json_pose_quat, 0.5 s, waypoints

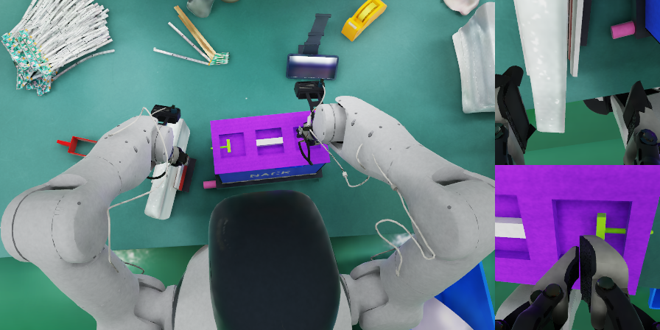R 382 -154 252, 14 14 -98, 4 -99 -14, 0. L 346 209 214, 2 -3 -100, -22 -98 3, 76. Camera 147 17 1279, 16 -1 -99, -6 -100 0
{"right": {"position": [0.382, -0.154, 0.252], "rotation": [0.071, -0.995, -0.017, -0.074], "gripper": 0.000}, "left": {"position": [0.346, 0.209, 0.214], "rotation": [0.015, 0.994, -0.109, 0.014], "gripper": 0.076}}

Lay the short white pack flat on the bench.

{"left": {"position": [0.336, 0.242, 0.190], "rotation": [0.003, 0.991, -0.132, -0.001], "gripper": 0.075}}
